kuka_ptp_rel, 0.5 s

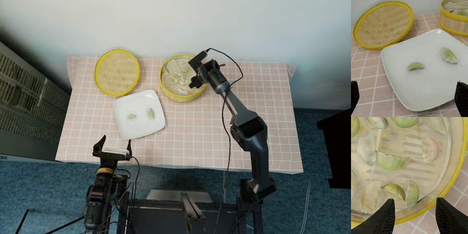R joints 29 130 -121 -9 65 -8, 487 -66 119, 35 3 -94, 60 -78 20, 42. L joints -4 -1 0 2 26 5, 172 290 138, 92 -2 -38, -8 -99 -15, 99. Camera 26 34 917, 32 1 -95, 4 -100 0

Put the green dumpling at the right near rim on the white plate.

R: PTP_REL {A1 -0.84, A2 9.45, A3 -10.31, A4 1.55, A5 2.00, A6 -2.16}
R: GRIP(29.3)
